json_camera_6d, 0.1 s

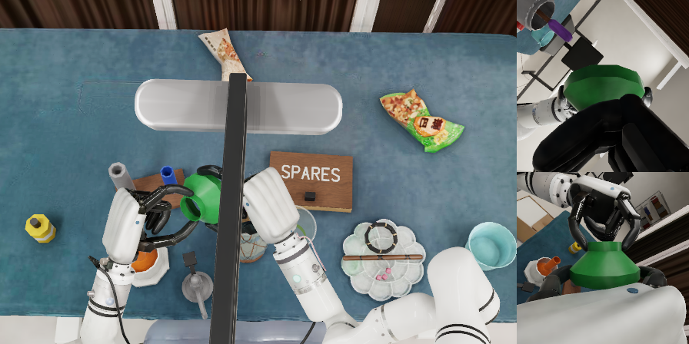R -82 44 949, -94 -3 34, -12 -90 -42, 85, tips -2 81 136, -11 156 146, -18 70 92, -34 75 80, -51 77 69. L -104 57 924, 97 -19 13, -12 -90 -42, 41, tips -1 94 123, 16 131 147, 20 69 88, 37 74 78, 53 77 69. Camera 1209, 0 -42 -91
{"right": {"position": [-0.082, 0.044, 0.949], "rotation": [-0.319, 0.430, -0.845, -0.116, -0.902, -0.415], "gripper": 0.085, "thumb": [-0.002, 0.081, 0.136], "index": [-0.011, 0.156, 0.146], "middle": [-0.018, 0.070, 0.092], "ring": [-0.034, 0.075, 0.080], "little": [-0.051, 0.077, 0.069]}, "left": {"position": [-0.104, 0.057, 0.924], "rotation": [-0.195, -0.396, 0.897, -0.122, -0.898, -0.423], "gripper": 0.041, "thumb": [-0.001, 0.094, 0.123], "index": [0.016, 0.131, 0.147], "middle": [0.020, 0.069, 0.088], "ring": [0.037, 0.074, 0.078], "little": [0.053, 0.077, 0.069]}}

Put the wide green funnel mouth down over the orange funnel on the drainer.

{"right": {"position": [-0.082, 0.044, 0.949], "rotation": [-0.314, 0.429, -0.847, -0.111, -0.903, -0.416], "gripper": 0.104, "thumb": [-0.002, 0.081, 0.136], "index": [-0.011, 0.157, 0.146], "middle": [-0.018, 0.070, 0.092], "ring": [-0.034, 0.075, 0.080], "little": [-0.051, 0.077, 0.069]}, "left": {"position": [-0.104, 0.057, 0.925], "rotation": [-0.195, -0.396, 0.897, -0.122, -0.898, -0.423], "gripper": 0.023, "thumb": [-0.001, 0.094, 0.123], "index": [0.016, 0.131, 0.147], "middle": [0.020, 0.069, 0.088], "ring": [0.037, 0.074, 0.078], "little": [0.053, 0.077, 0.069]}}
